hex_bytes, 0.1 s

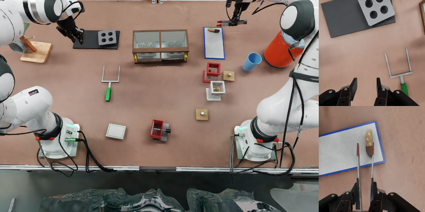R 455 920 915, -5 100 -1, 26 2 97, 32. L -434 793 666, 0 100 0, 96 0 -26, 41. Camera 1034, -1 93 36, 100 1 0

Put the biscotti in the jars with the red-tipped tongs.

7FE8058297F880C803A4C8008008008008008008CF
